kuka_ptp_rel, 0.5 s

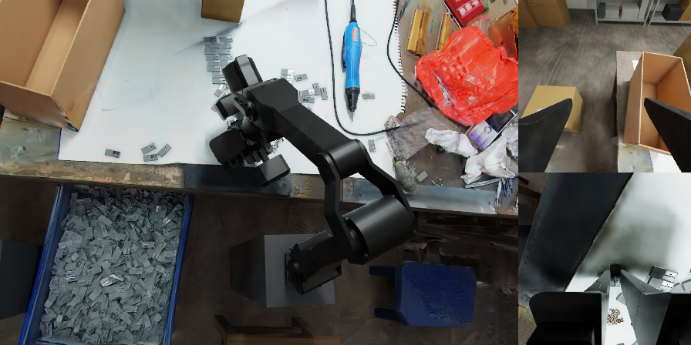R joints 23 97 53 -46 0 -96, 246 -206 12, -1 0 -100, 88 48 -1, 9. L joints 0 69 74 -44 0 1, 350 307 291, 77 0 -64, -1 -100 -1, 85. Camera 16 -80 803, 22 -18 -96, -3 -98 18

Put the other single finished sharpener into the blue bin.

R: PTP_REL {A1 14.18, A2 -2.96, A3 4.09, A4 -7.78, A5 -0.08, A6 15.76}
R: GRIP(2.1)
